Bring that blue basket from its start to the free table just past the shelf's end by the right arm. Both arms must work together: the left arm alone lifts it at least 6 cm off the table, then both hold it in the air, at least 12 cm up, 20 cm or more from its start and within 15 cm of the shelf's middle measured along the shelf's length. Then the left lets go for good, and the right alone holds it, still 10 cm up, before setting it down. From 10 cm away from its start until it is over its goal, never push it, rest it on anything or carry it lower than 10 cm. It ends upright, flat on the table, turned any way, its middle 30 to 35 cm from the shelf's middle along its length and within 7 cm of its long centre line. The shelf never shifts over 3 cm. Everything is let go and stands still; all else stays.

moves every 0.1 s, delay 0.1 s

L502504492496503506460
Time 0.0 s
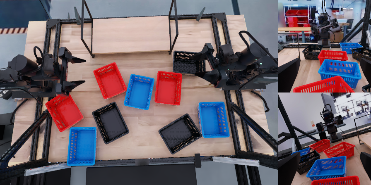C575 R549638317400494496494533594080 L448640313600496504504500400080

L504508483491506511460
L503507479489508513464
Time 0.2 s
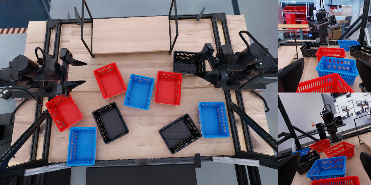C575 R549638317400494496494533594080 L449643310600504500500494400048

L502507479489507514484
L502508478491507515494
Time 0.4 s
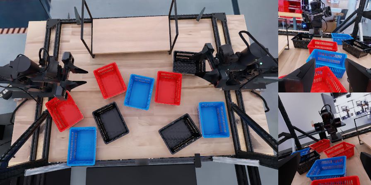C575 R549638317400494496494533594080 L449645305599514494496486401033

L501508476491507515500
L500508476492505516500
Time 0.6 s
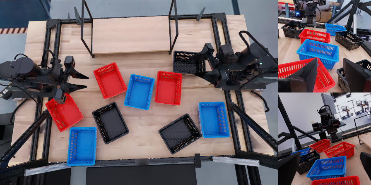C575 R549638317400494496494533594080 L450647301596524488493479402033

L498509474493505517500
L497509474495505517500
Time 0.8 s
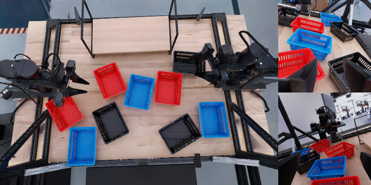C575 R549638317400494496494533594080 L449650296592535483492473404033

L496510474495504517500
L494510472497504517500
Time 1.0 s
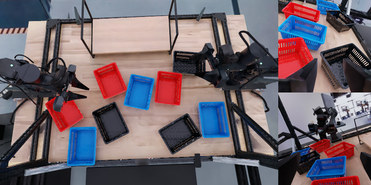C575 R549638317400494496494533594080 L449653290586545478492469405033

L493511472498503518500
L490511472500503518500
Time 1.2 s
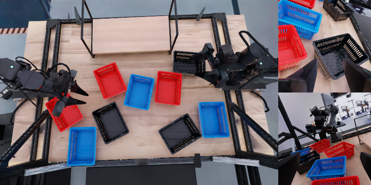C575 R549638317400494496494533594080 L447656284579556475494467406033

L489511472501503517500
L487511472503502516500
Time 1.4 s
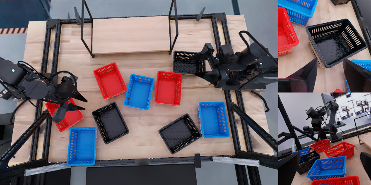C575 R549638317400494496494533594080 L444660279570567475497468405033

L486511472504501515500
L492505483503501509500
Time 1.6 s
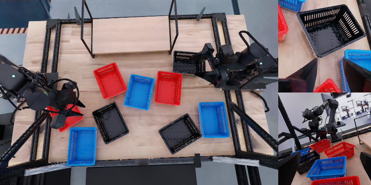C575 R549638317400494496494533594080 L441662273561575476499471404033

L493504487504500507500
L491504485505501507500
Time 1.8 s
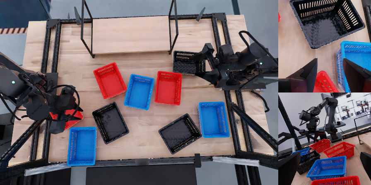C575 R549638317400494496494533594080 L440663272558579478500473404033

L489505483504501507500
L495502491502500504500
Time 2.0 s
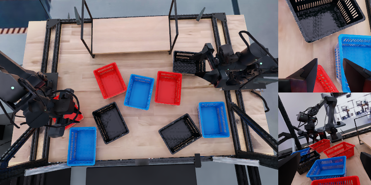C575 R549638317400494496494533594080 L438665268553583480501476403033

L496501492502500502500
L495502492503500502500
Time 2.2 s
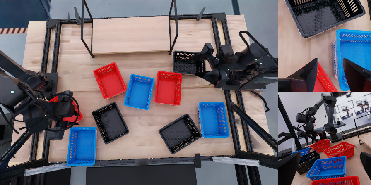C575 R549638317400494496494533594080 L437666267551584482501478402033

L495501491503500502500
L497501493502500502500
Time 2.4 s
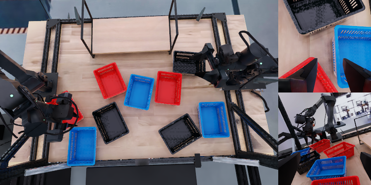C575 R549638317400494496494533594080 L435667266549585484501480402033

L498500494501500502500
L498499495
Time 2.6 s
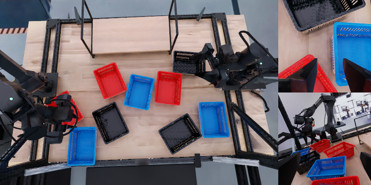C575 R549638317400494496494533594080 L435667265548586485501482402033

L498499495501500501500
L498499495501500501500
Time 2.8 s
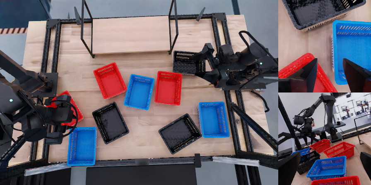C575 R549638317400494496494533594080 L434667264547587485501482402033

L498500495502500501500
L499499496
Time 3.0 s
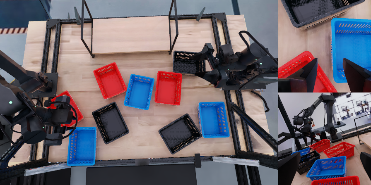C575 R549638317400494496494533594080 L433668263546588487502484401033

L500498497
L501498498
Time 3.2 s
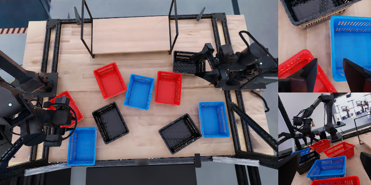C575 R549638317400494496494533594080 L433668263546588487501485401033

L501498499
L502498499
L502498498
L501498499
L502497499
L501497498
L501497498
L501498498
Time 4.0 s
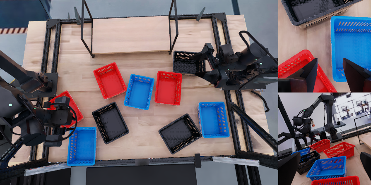C575 R549638317400494496494533594080 L433668263546588487501485401033

L502498499
L502497499
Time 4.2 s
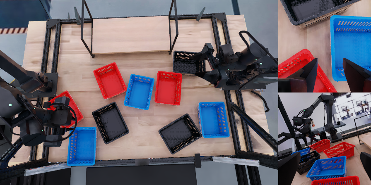C575 R549638317400494496494533594080 L433668263546588487502485401033

L501498499
L501498498
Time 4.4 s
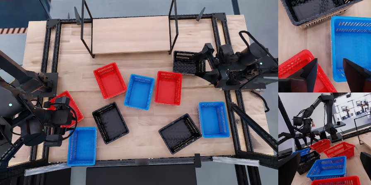C575 R549638317400494496494533594080 L433668263546588487502485401033

L501497498
L501497499
L501498499
L502498499
L501498498
L501498498
L501498498
L502498499
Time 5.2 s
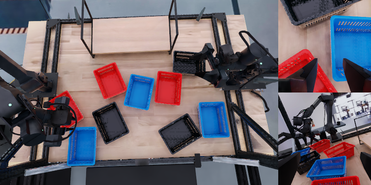C575 R549638317400494496494533594080 L433668263546588487501485401033

L502498499
L501498499
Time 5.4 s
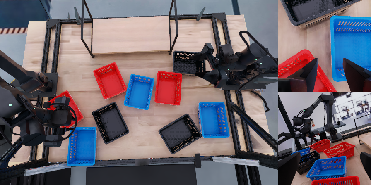C575 R549638317400494496494533594080 L433668263546588487502485401033

L501498499
L501498498
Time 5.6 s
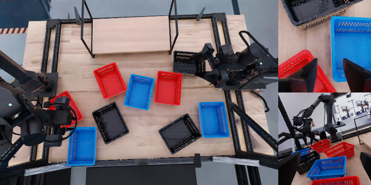C575 R549638317400494496494533594080 L433668263546588487502485401033

L509505494499499500500
L517511491499497500500
L514508493
